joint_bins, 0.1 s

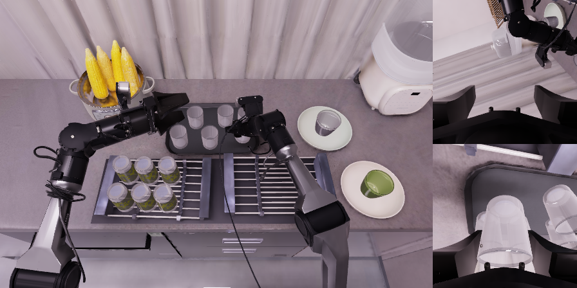R joints 20 123 -119 1 58 10, 519 -102 110, 51 19 -84, -19 98 10, 58. L joints -6 94 -100 -76 59 1, 391 74 382, 45 -89 -10, 23 22 -95, 85. Camera 10 -11 859, 51 1 -86, -1 -100 -1

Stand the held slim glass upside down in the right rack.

126 124 131 138 128 133 130 127 128 130 127 127 130 254
